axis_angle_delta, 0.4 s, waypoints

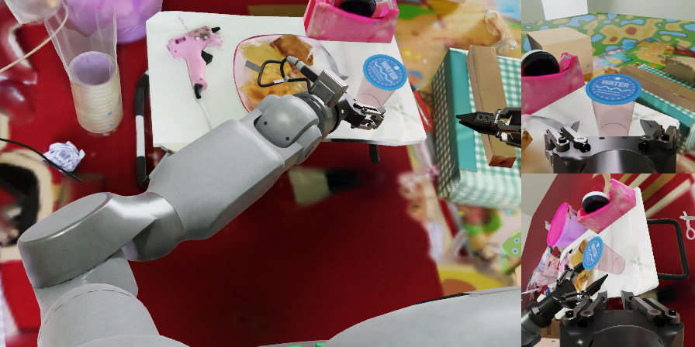R 529 -298 331, 54 65 -53, 2 -64 -77, 19. L 634 -164 263, 60 -65 -47, -74 -67 -1, 87. Camera 3 205 1080, 49 -17 -86, -9 -99 15

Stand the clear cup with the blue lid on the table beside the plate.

right position: 0.0 0.0 0.0; rotation: -0.33 -0.48 -0.81 0.1; gripper: 1.8
left position: -4.5 4.1 6.1; rotation: -0.79 0.05 -0.61 0.6; gripper: 8.8
